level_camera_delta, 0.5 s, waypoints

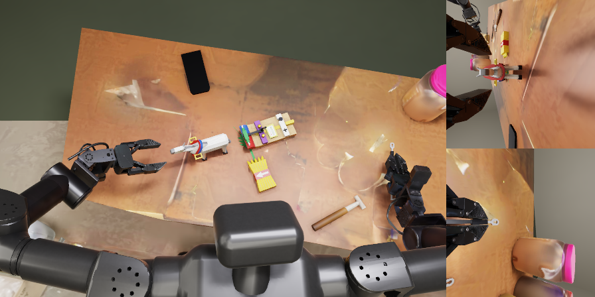R 617 1235 390, 14 49 86, 99 0 -16, 10. L -198 1176 380, 82 51 28, -32 -1 95, 63. Camera 1315, 1 95 32, 100 -1 0

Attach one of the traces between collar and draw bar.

R330468525504447512490 L500500500500500500501
